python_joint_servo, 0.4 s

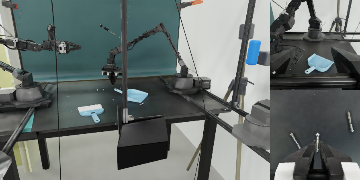R joints -19 31 -3 1 62 -89, 161 -22 42, 0 0 -100, 36 93 0, 3. L joints 1 -55 68 -1 -12 -1, 0 179 308, 1 -100 0, -100 -1 3, 65. Camera -1128 133 425, 92 -22 -32, -23 -97 0
right.servo_j([-0.340, 0.541, -0.048, 0.015, 1.083, -1.560])
right.gripper.move(0.003)
left.servo_j([0.010, -0.957, 1.182, -0.016, -0.218, -0.010])
left.gripper.move(0.065)

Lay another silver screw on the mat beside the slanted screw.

right.servo_j([-0.319, 0.614, -0.152, 0.013, 1.122, -1.682])
right.gripper.move(0.001)
